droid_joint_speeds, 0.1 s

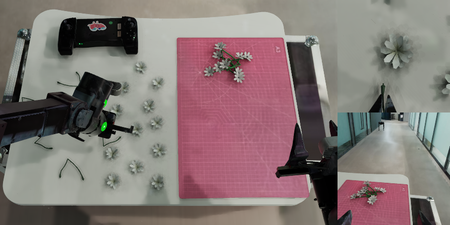R joints 3 6 0 3 2 -1, 252 -285 230, 100 4 -7, 5 -100 4, 61. L joints -26 112 57 -15 -3 -9, 349 137 19, 31 -10 -94, -28 -96 1, 4. Camera 0 -4 845, 42 -2 -91, -2 -100 1

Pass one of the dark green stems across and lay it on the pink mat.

[0.27, 1.30, 0.22, 0.81, -0.13, 0.40, 0.76, 0.38, -0.19, 0.50, -0.72, 1.12, -0.53, 1.00]
